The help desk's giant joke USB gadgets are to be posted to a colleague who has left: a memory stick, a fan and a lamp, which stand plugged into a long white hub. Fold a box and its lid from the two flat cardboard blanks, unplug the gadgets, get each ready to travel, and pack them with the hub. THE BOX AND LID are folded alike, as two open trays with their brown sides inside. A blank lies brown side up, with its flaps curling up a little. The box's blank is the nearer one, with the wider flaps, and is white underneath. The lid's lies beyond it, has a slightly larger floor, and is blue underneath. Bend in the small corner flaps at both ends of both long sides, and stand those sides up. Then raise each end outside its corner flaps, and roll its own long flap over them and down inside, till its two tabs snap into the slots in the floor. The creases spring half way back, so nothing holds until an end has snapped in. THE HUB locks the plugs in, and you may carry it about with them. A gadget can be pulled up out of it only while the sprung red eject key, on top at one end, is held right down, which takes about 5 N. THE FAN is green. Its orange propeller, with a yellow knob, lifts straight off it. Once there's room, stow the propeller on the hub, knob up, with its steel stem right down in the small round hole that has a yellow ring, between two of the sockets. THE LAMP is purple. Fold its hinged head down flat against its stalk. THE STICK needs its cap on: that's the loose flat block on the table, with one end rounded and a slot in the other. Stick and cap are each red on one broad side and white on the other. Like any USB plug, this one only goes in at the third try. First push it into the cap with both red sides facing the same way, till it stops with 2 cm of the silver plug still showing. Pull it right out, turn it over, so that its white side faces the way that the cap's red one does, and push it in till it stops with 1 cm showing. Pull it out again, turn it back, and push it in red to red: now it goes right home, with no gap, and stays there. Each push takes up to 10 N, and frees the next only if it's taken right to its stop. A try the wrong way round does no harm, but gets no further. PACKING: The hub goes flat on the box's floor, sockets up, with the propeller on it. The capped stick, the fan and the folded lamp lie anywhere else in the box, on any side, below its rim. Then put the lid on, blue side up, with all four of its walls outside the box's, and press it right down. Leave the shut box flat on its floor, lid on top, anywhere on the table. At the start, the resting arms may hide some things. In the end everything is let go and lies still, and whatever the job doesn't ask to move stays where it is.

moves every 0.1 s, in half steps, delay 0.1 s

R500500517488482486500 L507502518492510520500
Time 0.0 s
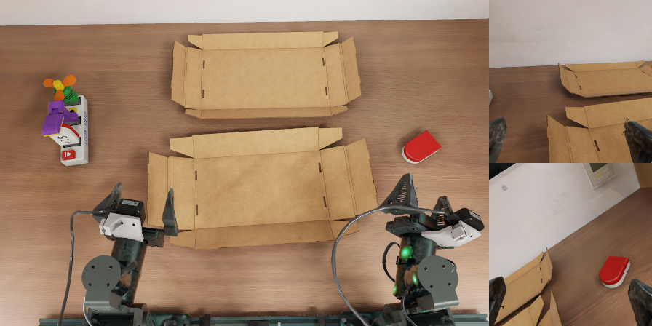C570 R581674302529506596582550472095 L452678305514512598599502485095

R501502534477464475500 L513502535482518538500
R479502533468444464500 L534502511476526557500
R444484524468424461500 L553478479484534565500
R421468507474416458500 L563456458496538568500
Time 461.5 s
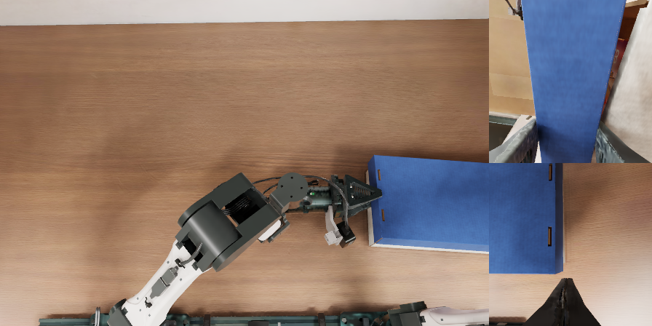C570 R651682277488587548598519489000 L568699304600498503502599489043

L490496476506508508490
L490496476509508508490
L490494476507508510490
L491494478507508510490
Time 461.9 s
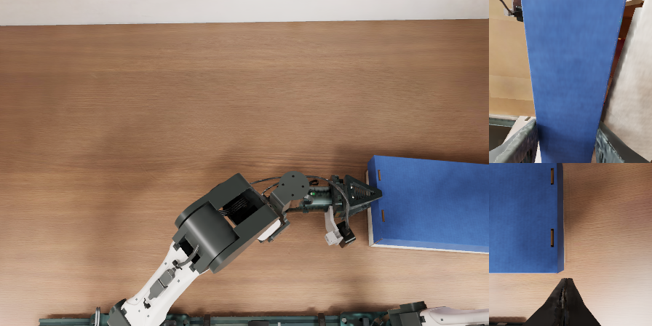C570 R651682277488587548598519489000 L568699304600501503499600491043

L491494478507508510490
L491494478509508508490
L491496478509508508490
L490496479506508508490
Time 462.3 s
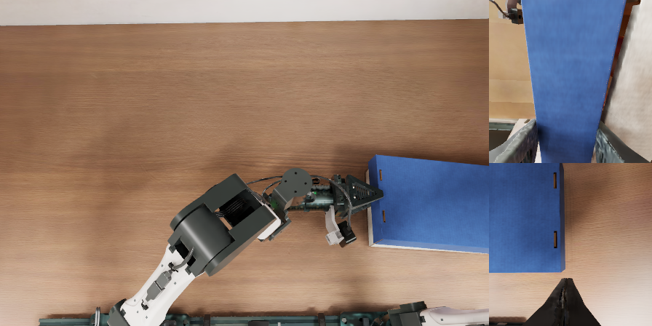C570 R651682277488587548598519489000 L568699304600504502496600495043

L490496479506508506490
L488496478504508504490
L488498478503508503490
L488498478501508504490
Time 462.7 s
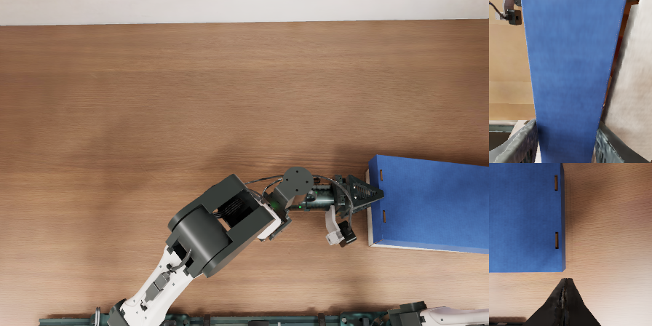C570 R651682277488587548598519489000 L568699304600506502494600496043

L488498478501508504490
L488498478501508504490
L488498478501508504490
L488498478501508504490
L488498478501508504490
L490498476501508504490
L493498479500508503490
L494500483499508501490
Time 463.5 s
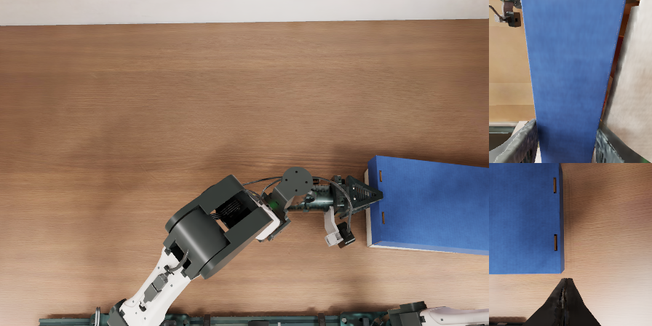C570 R651682277488587548598519489000 L567699303600507502493600498043

L495500485499506501490
L495500485499506501490
L495500485499506501490
L494500486499506501490
L494500486499506501490
L496500487499506501490
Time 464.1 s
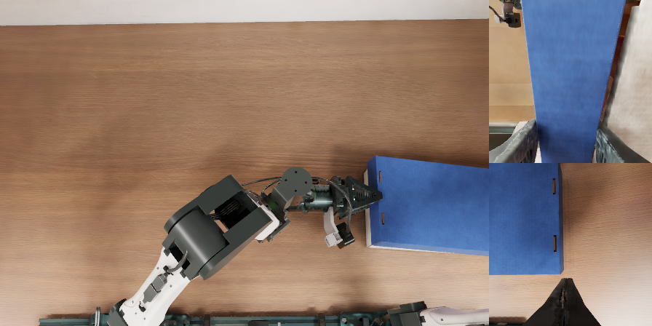C570 R651682277488587548598519489000 L567699303600507502493600498043

L497500489499506501490
L497500489499506501490
L497502489499506501490
L498502487499506501490
L498502487499506501490
L498502487499506501490
L497502489499506501514
L497502489499506501507
L497502489499506501505
hold
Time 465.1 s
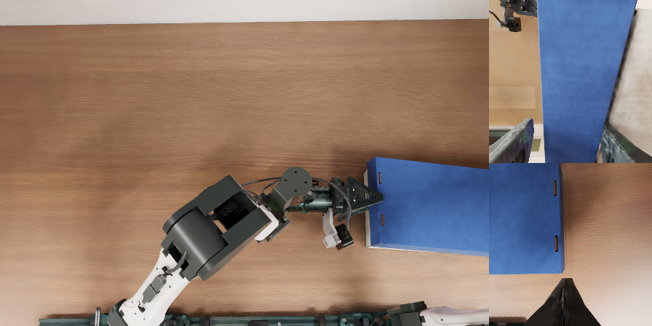C570 R651682277488587548598519489000 L567699302600507499493600497051

hold
hold
L499500504
L494500506
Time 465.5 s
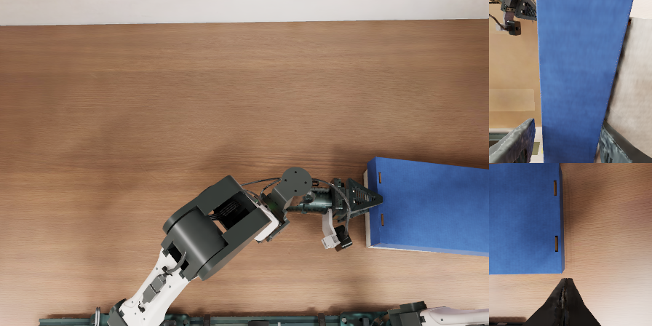C570 R651682277488587548598519489000 L567699301600508497492600497050

L493500507
L490500507
L489498509
L490498510
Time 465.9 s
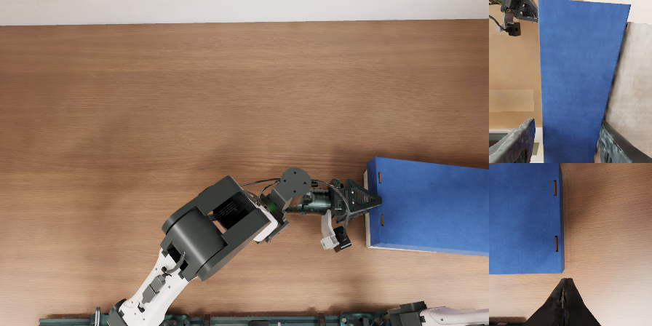C570 R651682277488587548598519489000 L566699300600508497492600497050

L493496513
L495498514
L496502516503496497500
L496508513
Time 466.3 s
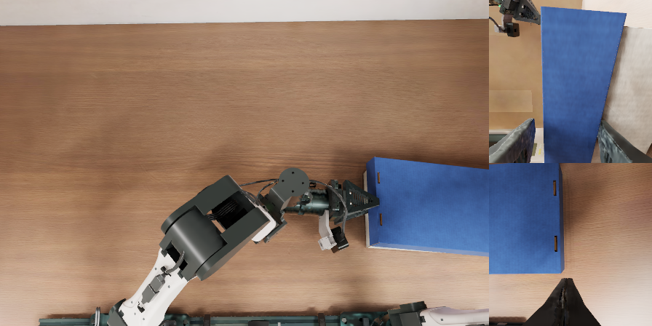C570 R651682277488587548598519489000 L565700300600509496491600496050

L497514511
L497522511
L497530511
L496538510
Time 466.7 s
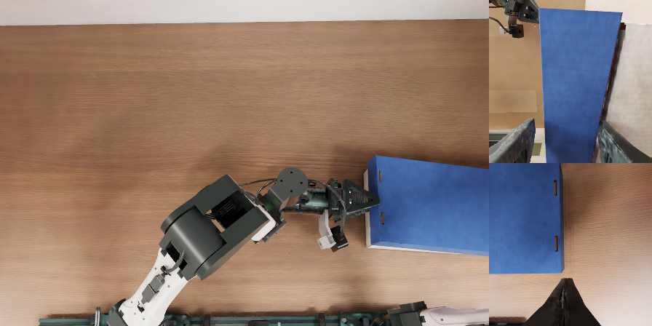C570 R651682277488587548598519489000 L565698300600506496494600498050

L496540510
L497534511
L497530511
L497524511
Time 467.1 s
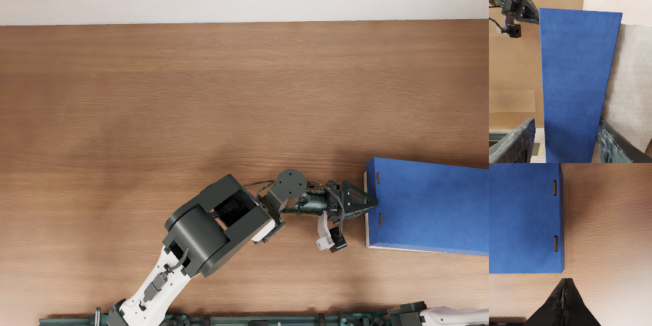C570 R651682277488587548598519489000 L565701300600507496493600498050

L499524510
L499524510
L499524510
L497524511
L499524510
L499520510
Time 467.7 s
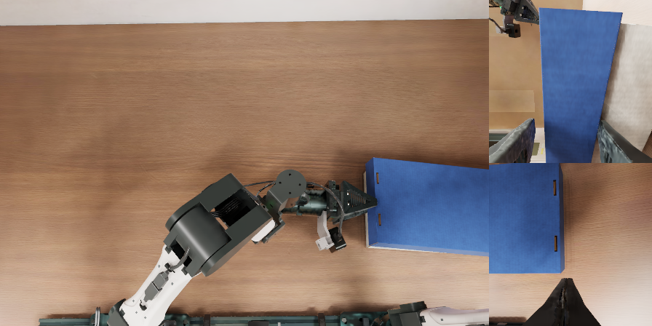C570 R651682277488587548598519489000 L565702300600507496493600498050

L499512510
L499512510
L499512510
L500512508
L500512508
L500512508
L500512508
L500512508
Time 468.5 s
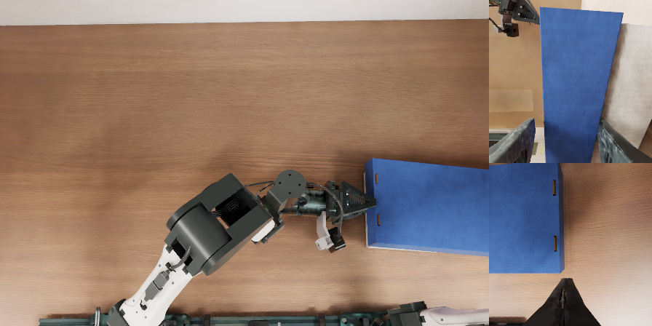C570 R651682277488587548598519489000 L564702300600507496493600497050

L500510508
L502504510
L502500510
L502496510
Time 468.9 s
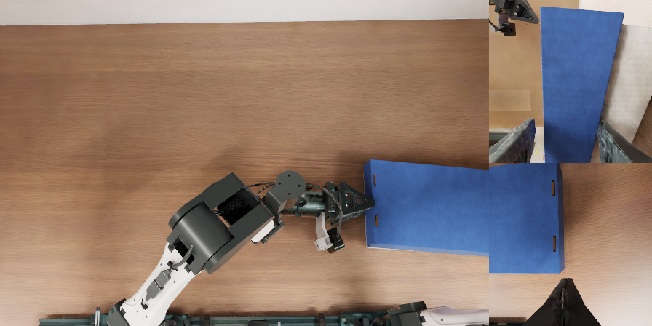C570 R651682277488587548598519489000 L564704301600508496492600497050

L503496508
L503496508
L503496508
L503496508
L500504508
L496512507
R473504513492498500514 L486510509500496503500
R448508525483498497513 L476506507500498508500
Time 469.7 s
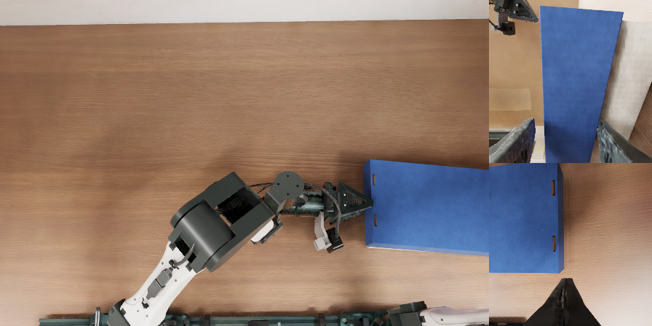C570 R651682277488587548597519489002 L564705301600508497492600497050

R428510534477498495509 L466504506500498511500
R448506522482500496500 L473492499503500508500
R451510516479504496513 L470460496506502503500
R445518519474504498513 L465444494507504501500
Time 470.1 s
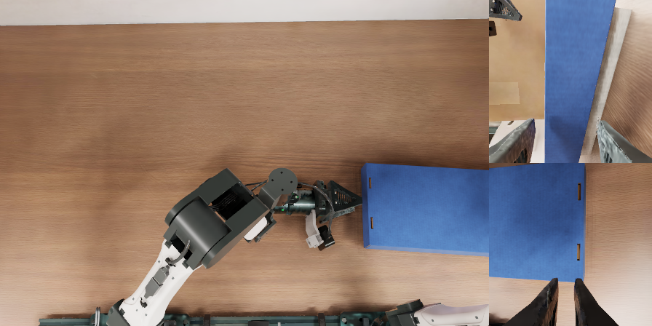C570 R640682283490591541598515491019 L559709303599515500485599495050

R430520524470502496506 L453438494504506501500
R452512515479504496500 L467450493506506500500
R456512511477506495513 L463442489504508499500
R451516516474506495513 L454436484503508497500
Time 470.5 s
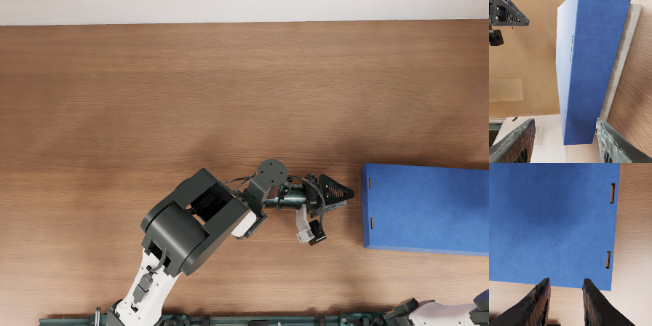C570 R630683288490594531599513492028 L553704305599517501483598495050

R437518525472504495507 L442418488504508496500
R456514516479506493500 L456430488504506496500
R458514512477508492513 L456432485504508496500
R451514516474506492513 L452436481501508499500
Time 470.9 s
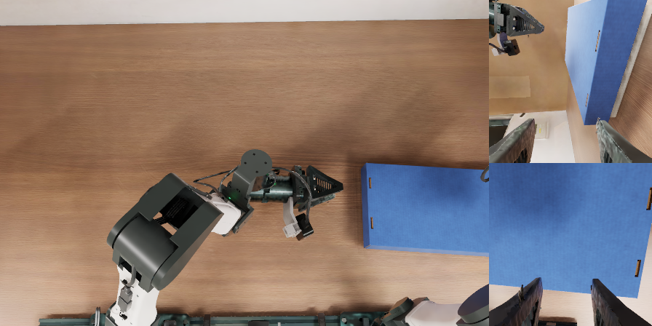C570 R619685293492598520599510493044 L545694306599516501484599496050

R438516524473504491506 L440426484501508499500
R456514513477508492500 L456432485504508496500
R456522508474510492510 L476456479504510496500
R451530511472508492510 L491484475501510499500
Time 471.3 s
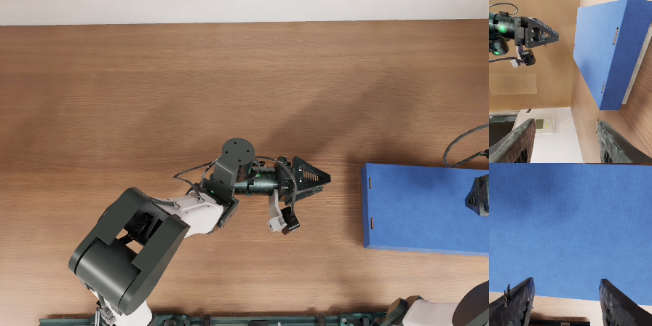C570 R610686299496599511600505494055 L538684307599516501484599497050

R456530508474506492506 L495494476499508499500
R477552500480508495500 L495492479499506499500
R494566492484510496500 L494494480
R500560492487508499500 L495492482
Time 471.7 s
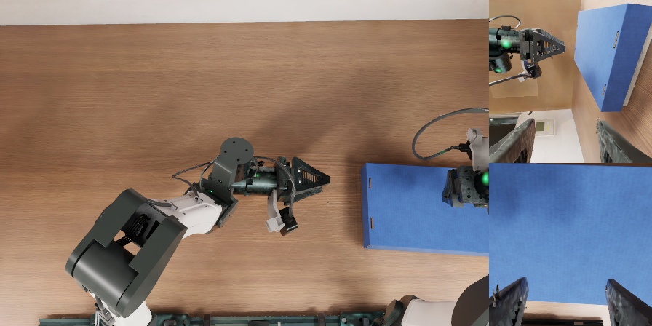C570 R603690301497600505600503494060 L538685307599516500484599497050

R500554492489504497500 L495492482
R503548494491502497500 L495492482
R503542491491500497500 L495492482
R503538491490500499500 L495492482
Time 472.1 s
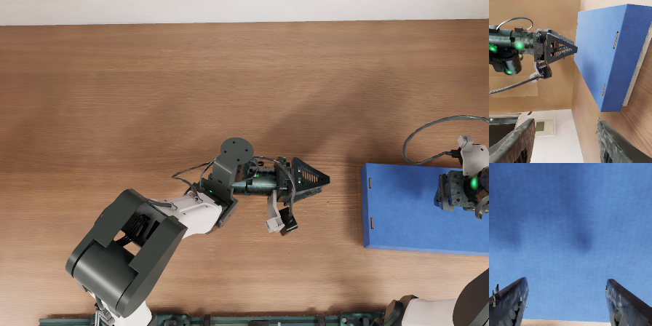C570 R603697301498600503600503492060 L538685306599516500484599497050

R504536493493500499500 L497488486
R506536494493500499500 L498488490
R503530491492500500500 L500494494
R501528490489500500500 L501498496
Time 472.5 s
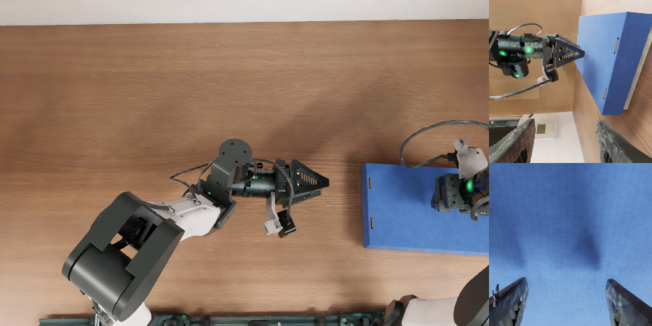C570 R603700301498600503600503492060 L537684305599515499485599497050

R501528487489500500500 L500498497
R498530484487500502500
R498530484487500502500
R501524487489500500500
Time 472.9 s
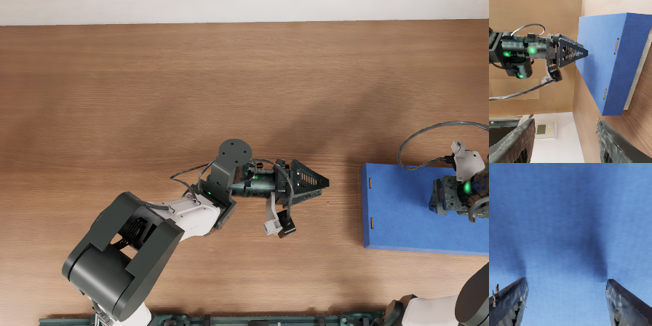C570 R602702300496600500600504492060 L537684305599515498485599497050

R501520490490500499500
R504516493493500499500
R504516493493500499500
R503516491493500499500
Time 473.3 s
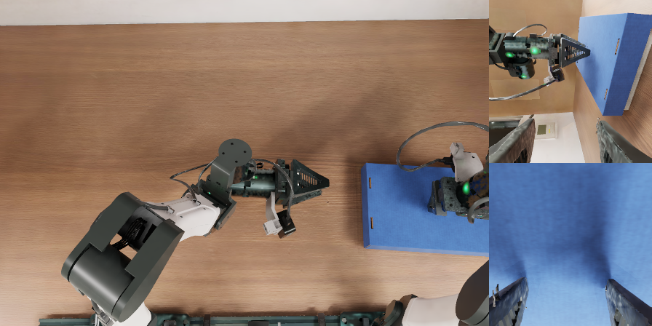C570 R602703299496600499600504492060 L537683305599515498485599498050

R503516491491500497500
R504516493491500497500
R504516493493500499500
R504516493493500499500
R503516494493500499500
R504516493493500499500
R504516493493500499500
R504516493493500499500
R504516493493500499500
R504516493491500497500
R504514493493500499500
R503514494493500499500
R503514494493500499500
R503514494493500499500
R503480486503500497500
R504448479510500496500
R502416474518500495500
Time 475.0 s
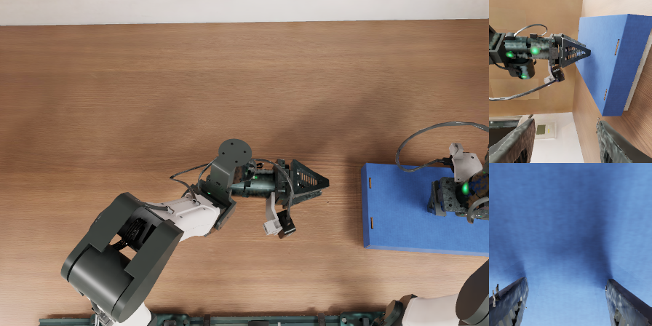C570 R602703299496600499600504492060 L537683305599515498485599497050

R507396479525500494500
R508390486528498494500
R508386494531496494500
R506416503525494494500
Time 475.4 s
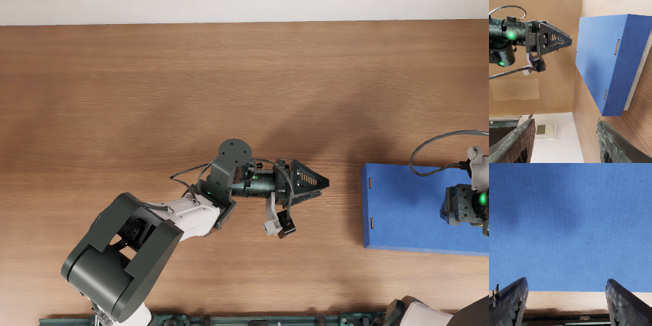C570 R602689293499600508599502489060 L537683305599515498485599497050

R503450508518494495500
R502476507508494500500
R503482506506496500500
R503482506506498500500
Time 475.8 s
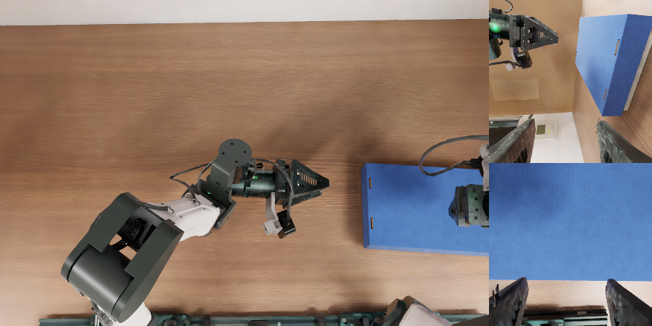C570 R602682293500599514600501491060 L537683305599515498485599497050

R502482507506498500500
R503482506506498500500
R503482506506498500500
R503482506
R503482506
R503482506
R504484507
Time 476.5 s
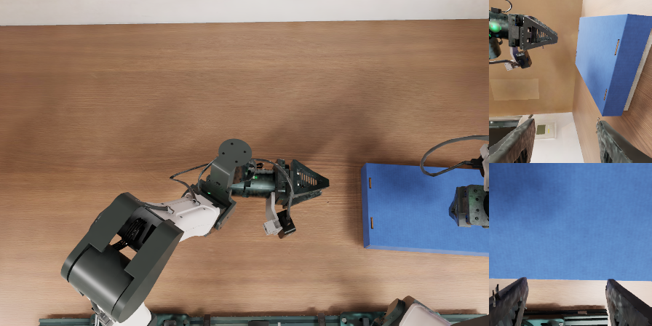C570 R602682293499599515600502491060 L537683305599515498485599497050

R503490506
R500494503
hold
hold
